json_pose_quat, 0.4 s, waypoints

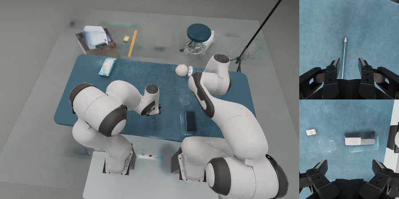R 325 -240 297, -2 2 -100, -100 0 2, 85. L 283 52 82, 1 0 -100, -26 97 0, 36. Camera -185 33 1168, 46 3 -89, 8 -100 1
{"right": {"position": [0.325, -0.240, 0.297], "rotation": [0.002, 0.706, -0.708, -0.014], "gripper": 0.085}, "left": {"position": [0.283, 0.052, 0.082], "rotation": [0.005, -0.131, 0.991, -0.001], "gripper": 0.036}}

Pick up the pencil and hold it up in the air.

{"left": {"position": [0.284, 0.038, 0.064], "rotation": [-0.001, -0.088, 0.996, 0.002]}}
